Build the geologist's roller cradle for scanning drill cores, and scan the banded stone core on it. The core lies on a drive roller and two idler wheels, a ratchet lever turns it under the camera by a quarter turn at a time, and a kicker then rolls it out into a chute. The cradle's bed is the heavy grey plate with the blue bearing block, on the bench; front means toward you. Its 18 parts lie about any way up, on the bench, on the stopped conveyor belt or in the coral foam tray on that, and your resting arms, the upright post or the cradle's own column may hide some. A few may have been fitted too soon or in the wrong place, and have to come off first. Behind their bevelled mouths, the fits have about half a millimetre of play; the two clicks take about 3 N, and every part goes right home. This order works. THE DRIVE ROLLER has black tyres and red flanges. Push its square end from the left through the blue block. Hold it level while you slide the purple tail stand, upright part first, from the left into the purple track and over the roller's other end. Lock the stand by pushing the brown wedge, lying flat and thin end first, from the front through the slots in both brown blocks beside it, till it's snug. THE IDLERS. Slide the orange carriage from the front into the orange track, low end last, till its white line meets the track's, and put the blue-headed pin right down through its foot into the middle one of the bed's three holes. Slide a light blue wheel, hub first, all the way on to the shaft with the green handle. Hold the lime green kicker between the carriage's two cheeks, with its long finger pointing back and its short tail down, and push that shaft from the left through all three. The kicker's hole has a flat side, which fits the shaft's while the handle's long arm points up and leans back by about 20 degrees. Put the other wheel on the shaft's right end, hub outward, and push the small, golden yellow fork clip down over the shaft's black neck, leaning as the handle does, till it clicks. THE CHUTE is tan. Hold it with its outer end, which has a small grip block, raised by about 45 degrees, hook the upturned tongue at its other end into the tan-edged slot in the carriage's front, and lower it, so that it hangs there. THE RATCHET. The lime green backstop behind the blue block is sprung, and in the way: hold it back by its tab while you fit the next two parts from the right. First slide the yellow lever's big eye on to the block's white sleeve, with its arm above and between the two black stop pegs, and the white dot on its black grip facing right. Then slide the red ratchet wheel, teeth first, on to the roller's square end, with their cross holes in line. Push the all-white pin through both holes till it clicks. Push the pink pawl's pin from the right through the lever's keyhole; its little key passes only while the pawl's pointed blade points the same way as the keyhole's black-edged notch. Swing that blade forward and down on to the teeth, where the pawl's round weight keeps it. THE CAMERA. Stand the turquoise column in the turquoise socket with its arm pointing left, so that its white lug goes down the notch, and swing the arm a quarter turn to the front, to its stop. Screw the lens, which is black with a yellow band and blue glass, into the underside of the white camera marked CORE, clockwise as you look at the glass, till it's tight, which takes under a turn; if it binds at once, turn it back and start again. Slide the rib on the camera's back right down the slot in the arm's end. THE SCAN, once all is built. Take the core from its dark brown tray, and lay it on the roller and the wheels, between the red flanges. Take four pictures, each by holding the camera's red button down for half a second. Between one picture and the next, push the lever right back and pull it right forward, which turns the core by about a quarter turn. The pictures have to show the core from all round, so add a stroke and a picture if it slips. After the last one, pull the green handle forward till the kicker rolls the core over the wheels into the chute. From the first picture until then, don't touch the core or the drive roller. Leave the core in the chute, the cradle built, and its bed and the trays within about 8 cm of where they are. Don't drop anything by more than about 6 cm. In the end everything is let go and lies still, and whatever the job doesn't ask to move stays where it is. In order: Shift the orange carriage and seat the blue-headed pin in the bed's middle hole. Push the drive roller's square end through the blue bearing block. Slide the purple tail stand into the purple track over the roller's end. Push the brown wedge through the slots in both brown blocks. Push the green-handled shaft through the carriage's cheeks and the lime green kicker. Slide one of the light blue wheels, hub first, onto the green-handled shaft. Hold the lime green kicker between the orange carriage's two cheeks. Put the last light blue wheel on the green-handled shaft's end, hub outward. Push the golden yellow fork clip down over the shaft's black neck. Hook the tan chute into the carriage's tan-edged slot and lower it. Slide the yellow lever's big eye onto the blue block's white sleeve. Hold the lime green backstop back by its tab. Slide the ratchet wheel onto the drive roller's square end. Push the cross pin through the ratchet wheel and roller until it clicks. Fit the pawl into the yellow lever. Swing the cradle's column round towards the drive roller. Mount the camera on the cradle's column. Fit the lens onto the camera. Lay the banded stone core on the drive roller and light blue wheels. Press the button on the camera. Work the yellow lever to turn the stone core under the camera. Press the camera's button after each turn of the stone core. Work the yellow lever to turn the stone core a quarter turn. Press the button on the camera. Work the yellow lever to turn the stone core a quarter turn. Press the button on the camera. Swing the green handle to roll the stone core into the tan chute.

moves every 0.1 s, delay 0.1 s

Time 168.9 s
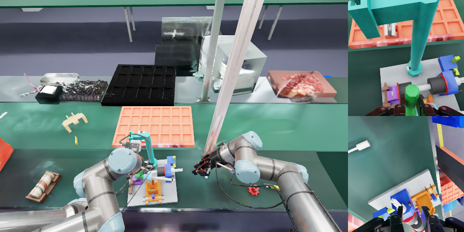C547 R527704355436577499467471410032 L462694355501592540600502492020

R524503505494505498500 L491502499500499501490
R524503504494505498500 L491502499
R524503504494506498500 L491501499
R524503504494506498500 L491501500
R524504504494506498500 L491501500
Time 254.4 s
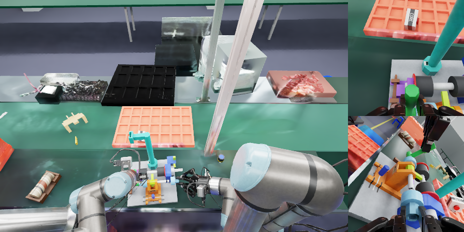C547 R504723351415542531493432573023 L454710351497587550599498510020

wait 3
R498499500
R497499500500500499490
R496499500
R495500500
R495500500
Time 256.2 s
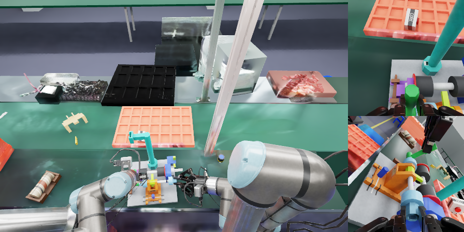C547 R501723351415543531492432573023 L454710351497587550599498510020

R497499499
R497499499
R496499499
R496499499
R497499499
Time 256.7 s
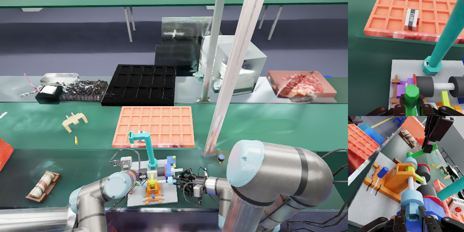C547 R500723351415544531492432573023 L454710351497587550599498510020

R497499499
hold
hold
hold
hold
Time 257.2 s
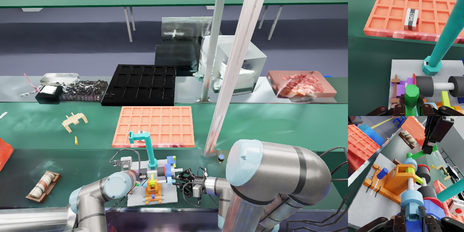C547 R500723351415543531492432573023 L454710351497587550599498510020

hold
R498499500500500499490
R495499500
R492499499
R490499499
R488500499
R486500499
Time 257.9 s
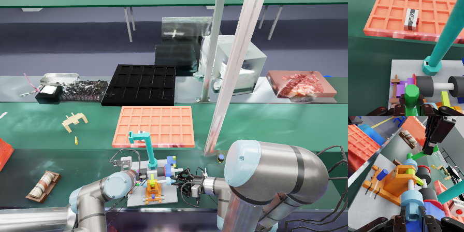C547 R498723351416544531491432573023 L454710351497587550599498510020

R486500499
R486500500
R489500500
R490500500
R491500500
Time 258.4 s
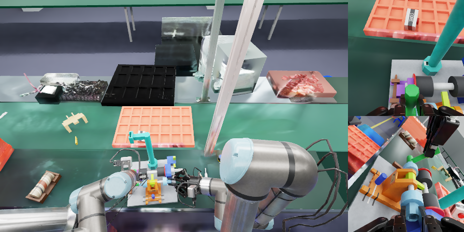C547 R494723350416544531491432573023 L454710351497587550599498510020

R491500500
R493500500
R494500500
R494500500
R494500500
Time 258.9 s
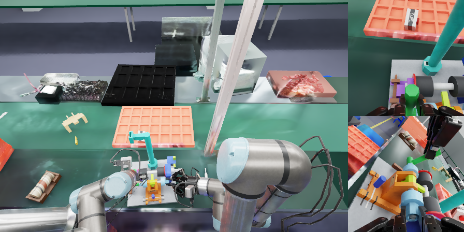C547 R491723350416544531491432573023 L454710351497587550599498510020

R494500500
R495500499
R495500500
R496500500
R496500500
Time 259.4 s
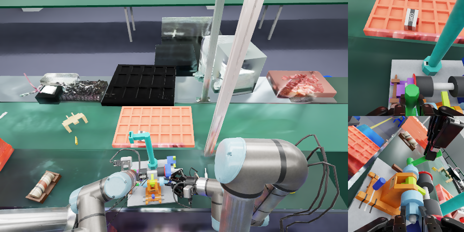C547 R490723350416544531491432573023 L454710351497587550599498510020

R496500500
R496500500
R496500500
R496500500
R496500500
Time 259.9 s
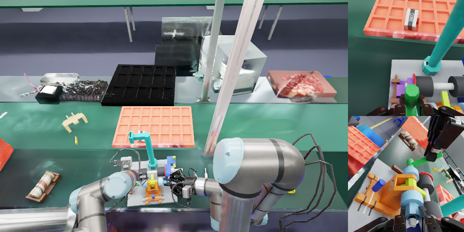C547 R489723350416544531491432573023 L454710351497587550599498510020

R496500500
R496500500
R496500500
R497500500
R498500500
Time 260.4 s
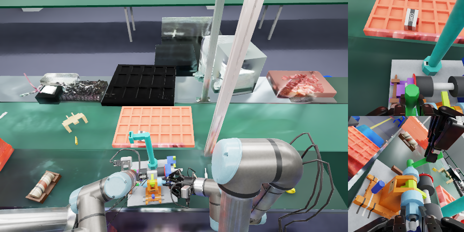C547 R488723350416544531491432573023 L454710351497587550599498510020

hold
hold
hold
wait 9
R499499499500500500514
R499499499500500500507
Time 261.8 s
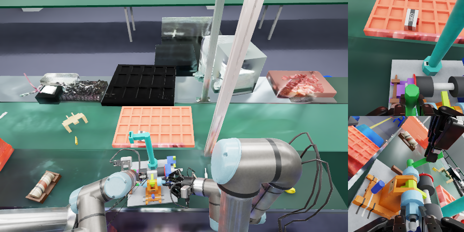C547 R487723350416544531491432573023 L454710351497587550599498510020

R499499499500500500507
R499499499500499500507
hold
hold
hold
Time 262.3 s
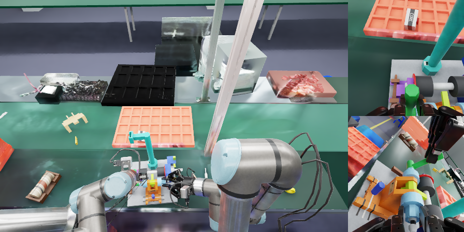C547 R487723349415544530491433573029 L454710351497587550599498510020

hold
hold
hold
L500500500500500500514
L500500500500500500512
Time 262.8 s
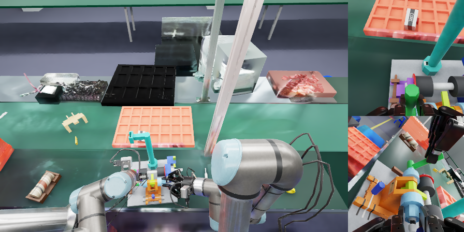C547 R487723350415544530491433573029 L454710351497587550599498510020

L500500500500500500512
L500500500500500500512
L500500500500500500507
hold
hold
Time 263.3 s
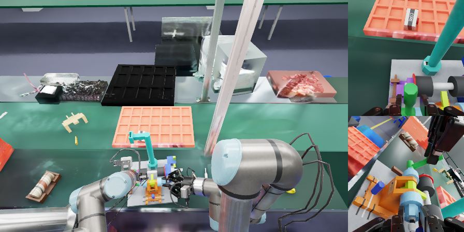C547 R487723350415544530491432573029 L454710351497587550599498510032

hold
R505498498 L500497499
R510495496 L500494497
R515493494 L500490495
R518491493 L500488494
R516492494 L500489495
R517491495503497498500 L498488494
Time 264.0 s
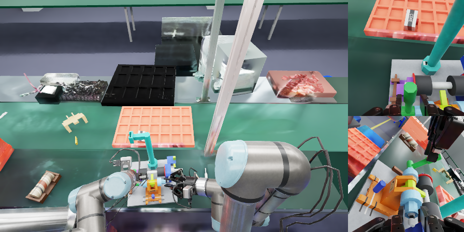C547 R491721349416544530491433573029 L454708350497587550599498510032

R517490496506494496500 L497488494
R519489497508491494500 L495486494500500501500
R517491498508491494500 L495488494
R516491499509490493500 L491487495500499501500
R514492500510488493500 L488487495500498502500
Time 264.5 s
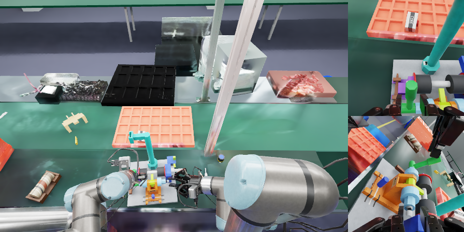C547 R497718348416547527481428567029 L453704348496587549599498510032

R514492502511487492500 L485486496500498502500
R511494502510489493500 L487488497
R510494502509489494500 L484490499500498502500
R509495502509490495500 L482493501501497502500
R509495502509490495500 L479494502501497502500
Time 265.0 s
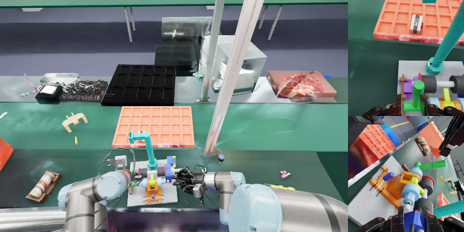C547 R500717349416550522469423556029 L449701347493587549599500512032

R509495502509490495500 L477495503501496502500
R508495502508491495500 L478496503500497502500
R508495502508491495500 L478497504500497502500
R508495502509491495500 L477498505500497502500
R508495502509490495500 L477498506501497502500
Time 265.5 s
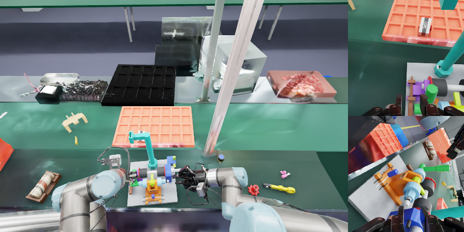C547 R502715349416552518460421546029 L442700348490586549599502516032

R507495502509490495500 L476499506501497502500
R507496503509490496500 L476499506501497502500
R507496503509490496521 L476501507501497502500
R507496503509490496521 L476502508501498502500
R507496502509491496521 L476503509501498502500
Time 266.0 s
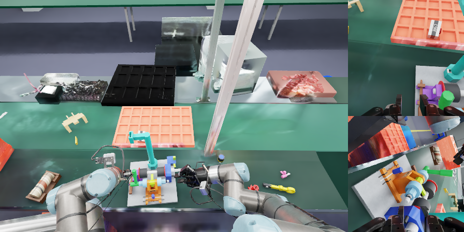C547 R504714350417554514454419535030 L436700349487586550598504518032

R507495502509491496520 L477503510
R507495502510491496507 L477503510501498502500
R505496502507493497500 L482503508
R505496502508493497500 L482504508
R505497502508492497500 L482504509501498501500
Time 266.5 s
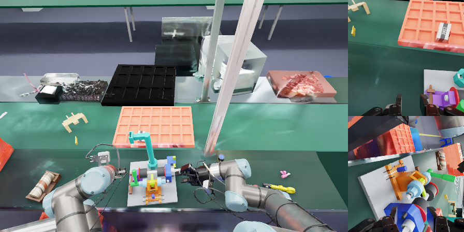C547 R506713351418555512448418523050 L429700352485585550598505520032

R505496502508492497500 L481505510
R506496502509491496500 L480506511501498501500
R506496502509491496500 L479506512501498501500
R505497501507493497500 L483505509
R505497501507493497500 L483505509501498501500
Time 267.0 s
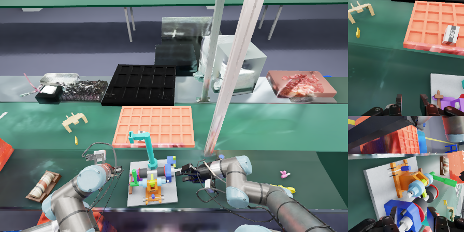C547 R507712351418557510444418512050 L424701355483584551597506522032

R505497501508492497500 L483506510
R505496502509492497500 L482506511502498501500
R505496502509491497500 L480507512
R505496502509491497500 L480507512
R504497502507493498500 L484506509
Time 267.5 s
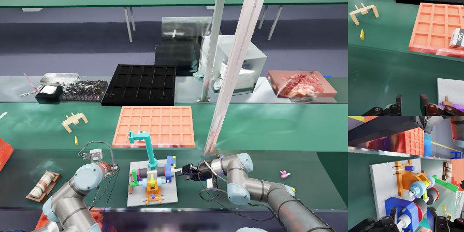C547 R509711352419559508441419499050 L418703358482583552597506524032

R504497502507493498500 L484506510501499501500
R504496502508492497500 L484507510
R505496502509492497500 L482508512502499501500
R505496502509491497500 L481508513
R505496502510491497500 L480509513
